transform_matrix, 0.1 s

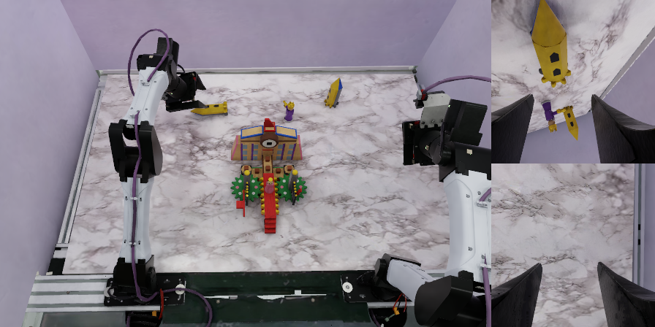R 280 -375 224, 70 -12 -70, 1 -99 17, 56. L 562 179 92, 32 -27 -91, 95 6 32, 57. Camera -166 52 944, 50 -1 -87, -1 -100 0
right matrix: 0.714 0.009 0.701 0.280 0.127 -0.985 -0.117 -0.375 0.689 0.172 -0.704 0.224; gripper: 0.056
left matrix: 0.031 0.947 0.320 0.562 0.962 0.059 -0.267 0.179 -0.272 0.317 -0.909 0.092; gripper: 0.057

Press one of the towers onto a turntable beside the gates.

right matrix: 0.713 0.009 0.701 0.280 0.127 -0.985 -0.116 -0.375 0.690 0.172 -0.704 0.224
left matrix: 0.022 0.964 0.264 0.557 0.946 0.065 -0.317 0.170 -0.323 0.256 -0.911 0.062; gripper: 0.058
